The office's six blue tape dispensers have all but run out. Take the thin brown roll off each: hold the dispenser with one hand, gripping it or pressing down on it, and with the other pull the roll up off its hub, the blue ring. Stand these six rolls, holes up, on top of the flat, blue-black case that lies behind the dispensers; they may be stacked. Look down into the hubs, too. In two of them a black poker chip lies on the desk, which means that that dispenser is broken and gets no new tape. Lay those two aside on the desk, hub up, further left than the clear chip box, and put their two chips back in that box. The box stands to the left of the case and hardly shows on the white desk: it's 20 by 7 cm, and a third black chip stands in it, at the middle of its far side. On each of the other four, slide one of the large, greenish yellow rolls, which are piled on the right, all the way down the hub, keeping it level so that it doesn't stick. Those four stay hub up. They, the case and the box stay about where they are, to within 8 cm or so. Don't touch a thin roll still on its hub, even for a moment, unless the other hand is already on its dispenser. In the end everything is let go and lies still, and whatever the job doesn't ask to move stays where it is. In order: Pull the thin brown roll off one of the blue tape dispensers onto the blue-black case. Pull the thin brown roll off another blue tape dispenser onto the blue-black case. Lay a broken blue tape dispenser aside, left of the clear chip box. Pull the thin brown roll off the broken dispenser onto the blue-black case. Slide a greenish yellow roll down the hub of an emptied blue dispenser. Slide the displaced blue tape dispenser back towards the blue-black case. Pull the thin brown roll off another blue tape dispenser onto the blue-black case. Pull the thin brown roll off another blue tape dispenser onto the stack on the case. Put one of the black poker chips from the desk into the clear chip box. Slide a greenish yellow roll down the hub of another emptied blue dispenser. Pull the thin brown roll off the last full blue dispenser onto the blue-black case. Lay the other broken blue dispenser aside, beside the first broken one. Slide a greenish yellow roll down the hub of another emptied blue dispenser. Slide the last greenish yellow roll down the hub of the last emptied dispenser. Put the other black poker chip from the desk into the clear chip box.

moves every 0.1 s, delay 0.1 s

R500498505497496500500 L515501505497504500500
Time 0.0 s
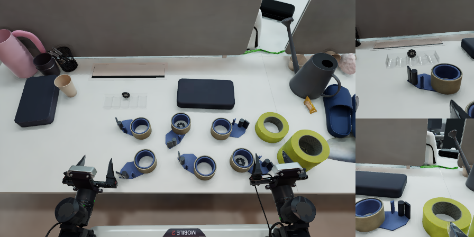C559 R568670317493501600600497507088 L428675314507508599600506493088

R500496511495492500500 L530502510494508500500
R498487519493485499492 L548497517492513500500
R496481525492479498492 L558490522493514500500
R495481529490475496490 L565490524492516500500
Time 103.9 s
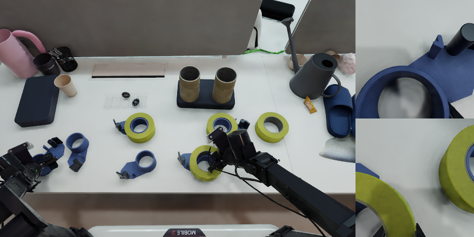C559 R527696327462581545578501563027 L360706320469577557588499548085

R501509498 L500503497
R501505498 L502492494
R501503498 L504482491
R502502498 L511468491499502500500
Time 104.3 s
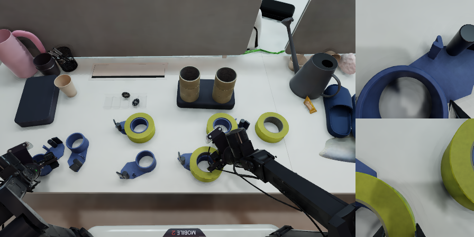C559 R527697327463582544578502563027 L360702320469577556587500549086

R502503498 L517464490498504499500
R502503498 L539469498496515498494
R502503498 L557477506494524497494
R501502499 L569482511493530496491
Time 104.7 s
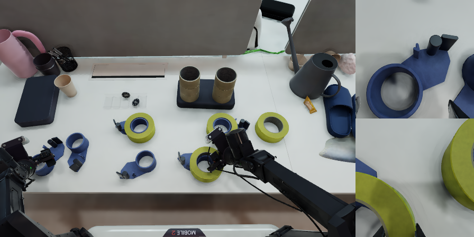C559 R527698327463582544578502563027 L371689320478578559594501535082

R501501499 L568481511494530497494
L567480510494529499491
L566479510493529499493
L562480509493527500492
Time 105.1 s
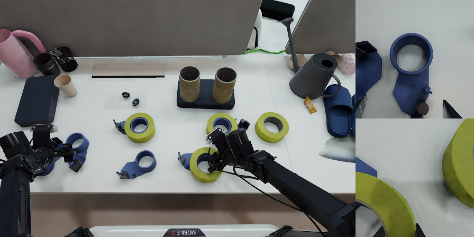C559 R527698327463582543578502563027 L396679327502581558600500497071

L559482508494526500495
L547489504494521500494
L535492502495516500500
L518497499496508500500
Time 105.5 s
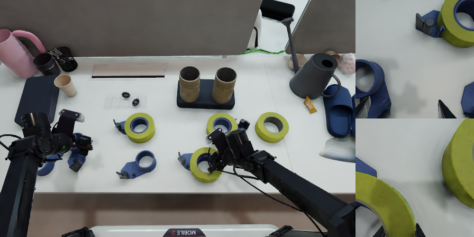C559 R527698327463582544578502563027 L415673331517584552595500468064

L507501497497503500500
L501503496
L501503497
L500502497
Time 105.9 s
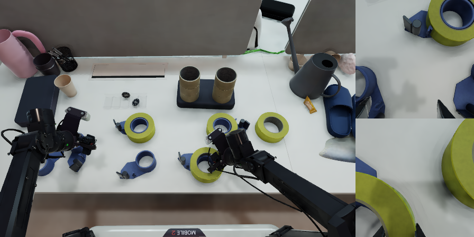C559 R527698327463582544578502563027 L416672331519584550594499466063

L500502497
L500502498
hold
hold
